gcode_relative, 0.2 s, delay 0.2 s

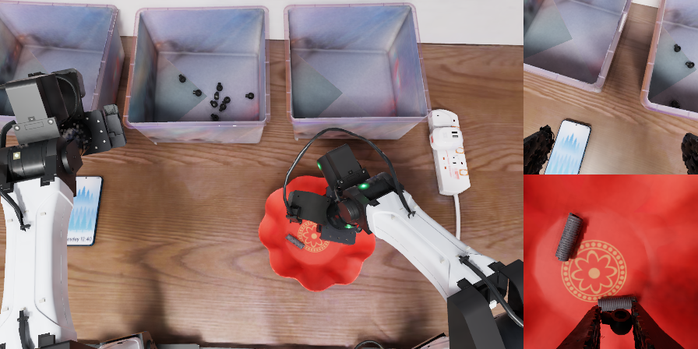R 273 -90 67, 8 17 -98, 99 -15 5, 20. L 390 345 250, 62 15 -77, 23 -97 0, 89. Camera 57 45 914, 35 0 -94, 2 -100 1

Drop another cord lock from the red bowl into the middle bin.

T1 G91 G1 X30.4 Y20.8 Z27.0 A2.6 B-2.7 C-4.1 S0.0
